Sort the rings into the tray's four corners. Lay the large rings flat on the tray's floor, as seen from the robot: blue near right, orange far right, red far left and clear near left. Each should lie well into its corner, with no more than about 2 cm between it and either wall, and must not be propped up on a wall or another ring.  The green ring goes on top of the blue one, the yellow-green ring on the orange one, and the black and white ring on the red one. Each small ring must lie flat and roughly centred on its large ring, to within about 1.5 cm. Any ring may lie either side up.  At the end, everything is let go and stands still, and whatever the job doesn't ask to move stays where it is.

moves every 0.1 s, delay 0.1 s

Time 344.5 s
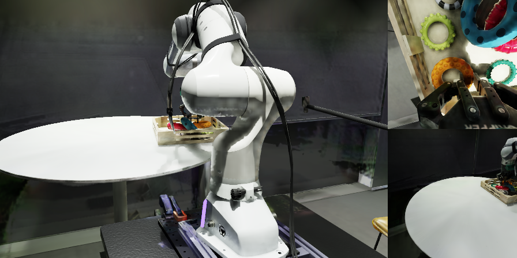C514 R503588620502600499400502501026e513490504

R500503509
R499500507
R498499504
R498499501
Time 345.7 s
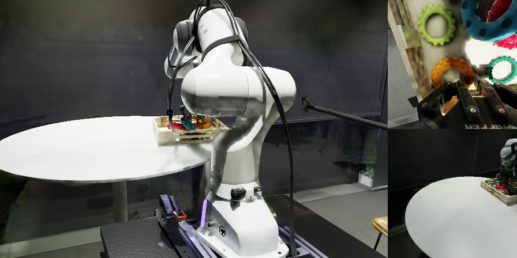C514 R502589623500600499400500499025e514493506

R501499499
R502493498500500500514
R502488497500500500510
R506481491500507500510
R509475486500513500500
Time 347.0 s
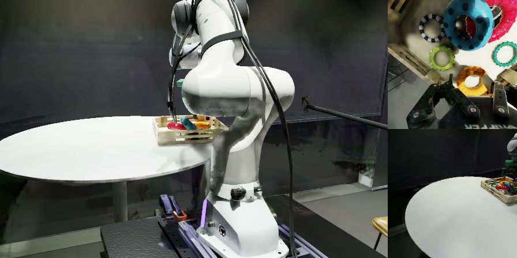C514 R511579612500600498423502563070e513478498

R516502463502542500505
R515504463502537500500
R512506468502527500500
R509506472503518500500
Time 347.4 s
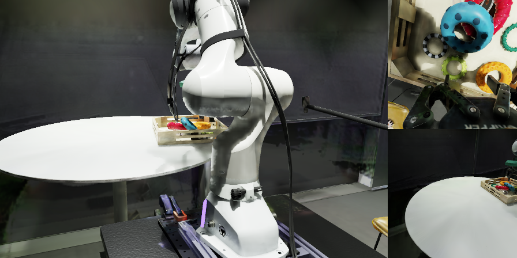C514 R516580604500600497453502588079e512472493

R504504480503511500500
R501501485503507500500
R498499490503505500500
R498499492503504500500
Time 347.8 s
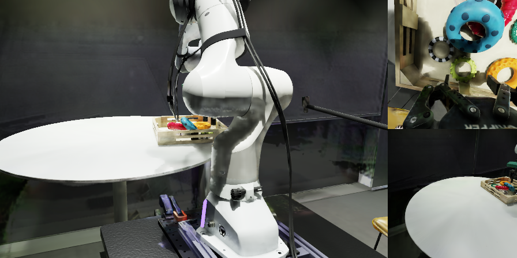C514 R518582600500600498462502592079e512470490

R498499493502503500500
R499499494502503500500
R499499494
R499500495
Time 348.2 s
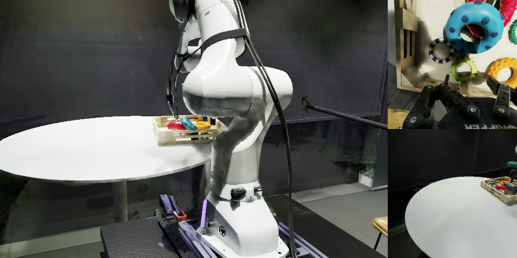C514 R518581599500600499464501593079e512468489

R500501496
R500501498
hold
hold
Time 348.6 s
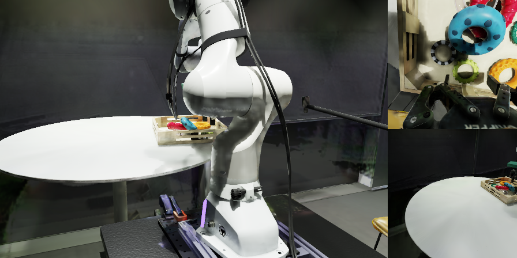C514 R518581598500600500465500594079e512467488

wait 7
R501504501
R501509501
R501519501
R501529501
R500532500
R499529500
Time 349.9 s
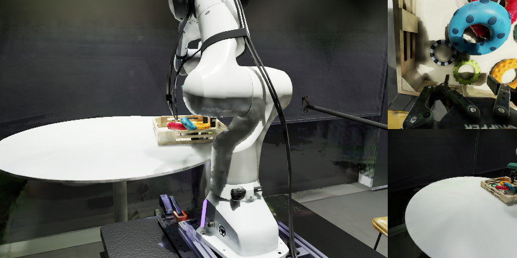C514 R518584598501600500465501594079e512468488

R499520501
R499512501
R499507501
R498505501
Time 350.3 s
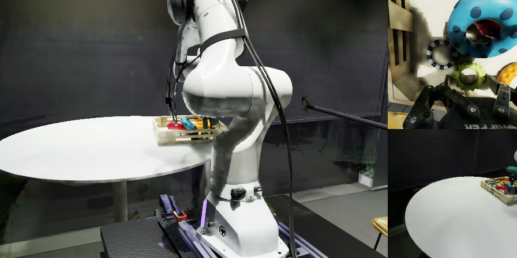C514 R518590597502600499465501594079e511470491

R498505501
R498505501
R499505501500500502460
R500505501500499501460
